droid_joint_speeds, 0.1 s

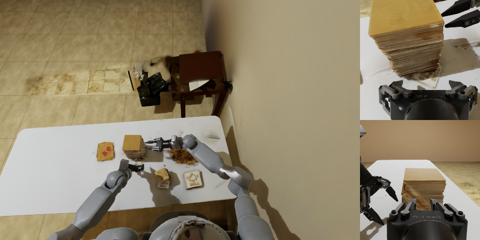R joints -22 82 -36 56 32 -1 -41, 522 237 124, 9 95 -31, 100 -9 0, 30. L joints 84 -31 -17 -112 -65 40 -19, 436 304 39, 56 -14 -81, -24 -97 0, 102. Camera 75 38 1274, 48 -2 -88, -2 -100 1

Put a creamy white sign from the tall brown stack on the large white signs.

[0.11, -0.03, -0.24, 0.01, 0.26, 0.05, 0.13, 0.71, -0.18, 0.27, 0.35, 0.04, -0.22, -0.25, -0.10, 0.00]
